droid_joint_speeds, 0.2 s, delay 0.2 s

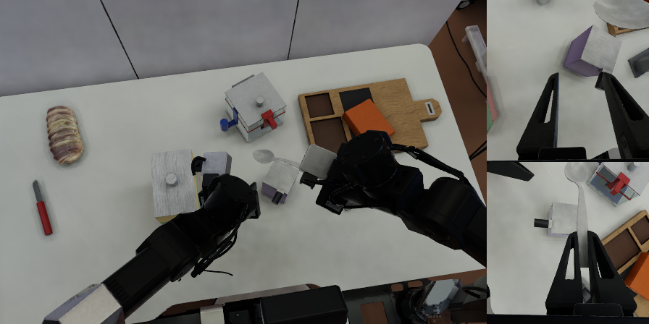R joints 44 93 -99 51 -1 -18, 266 -84 256, 51 46 -73, 81 -54 23, 11. L joints -54 97 -80 27 15 -40, 274 37 181, 58 -41 -71, -23 -91 34, 41. Camera 71 65 922, 32 -5 -95, -15 -99 0

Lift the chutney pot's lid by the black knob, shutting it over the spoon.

[-0.24, -0.12, 0.08, 0.22, 0.23, -0.06, 1.00, -0.20, 0.01, 0.19, -0.24, 0.13, 0.25, 0.57]
